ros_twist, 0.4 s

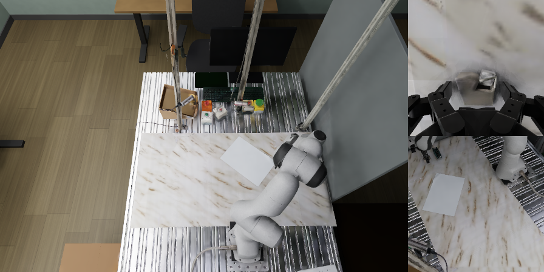R 451 -381 17, 0 0 -100, 0 -100 0, 72. Camera -189 232 1575, 46 0 -89, 0 -100 0

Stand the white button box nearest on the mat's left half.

twist: {linear: {x: 0.002, y: 0.000, z: 0.057}, angular: {x: 0.00, y: 0.01, z: 0.00}}
gripper: {position: 0.072}
